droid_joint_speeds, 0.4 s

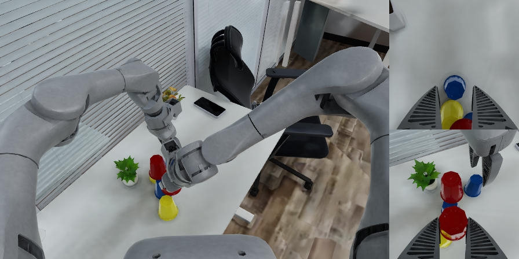R joints 37 -19 -129 -122 140 3 -49, 464 81 137, 44 25 -86, 50 -87 0, 56. L joints -25 15 119 -54 -100 57 -10, 637 87 109, 18 -15 -97, -65 -76 0, 71. Camera -56 3 899, 71 -1 -71, -2 -100 -2

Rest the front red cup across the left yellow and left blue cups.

[0.00, 0.22, -0.04, 0.15, 0.11, 0.08, 0.07, 0.56, 0.20, -0.12, 0.06, 0.22, 0.08, -0.15, -0.08, 0.41]
